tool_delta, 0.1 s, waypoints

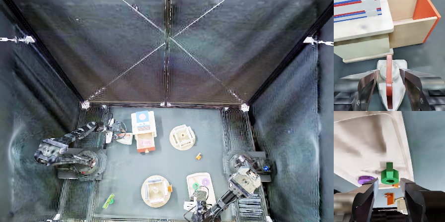R 195 1203 39, 9 77 63, -99 -1 15, 30. L -262 1180 408, 67 74 3, -2 5 -100, 35. Camera 1256, 2 90 44, 100 -2 0

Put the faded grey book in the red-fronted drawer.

R500500499499500499499 L499501499499500500501
